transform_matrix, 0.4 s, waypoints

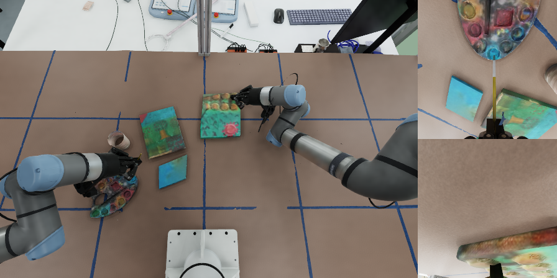R 692 -144 33, 39 64 -66, -86 51 0, 0. L 358 241 137, 29 -36 -89, 77 63 0, 4. Camera 194 -4 829, 34 -2 -94, -1 -100 2
right matrix: -0.340 -0.857 0.387 0.692 -0.570 0.515 0.641 -0.144 -0.748 -0.003 -0.663 0.033; gripper: 0.000
left matrix: -0.562 0.775 0.290 0.358 0.687 0.632 -0.359 0.241 -0.461 -0.002 -0.887 0.137; gripper: 0.004

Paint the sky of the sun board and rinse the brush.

right matrix: -0.344 -0.858 0.381 0.689 -0.575 0.513 0.637 -0.143 -0.742 0.001 -0.670 0.029
left matrix: -0.560 0.776 0.291 0.356 0.688 0.631 -0.358 0.243 -0.461 -0.001 -0.887 0.143; gripper: 0.000
